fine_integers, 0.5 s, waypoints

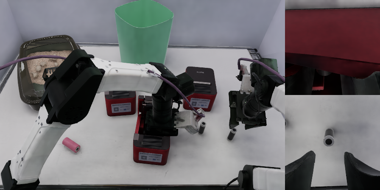R 215 -322 97, 45 -2 -89, -5 -100 0, 46. L 218 -48 35, -3 -8 -100, -99 13 2, 34. Camera -243 3 699, 69 -2 -72, -1 -100 2
21507,-32233,9682,30409,-799,7303,4557,21827,-4776,3549,20188,-23002,620,3401

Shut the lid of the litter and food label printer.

21480,-32232,9671,30392,-787,7299,4600,21855,-4573,8883,19335,-22129,2332,3394
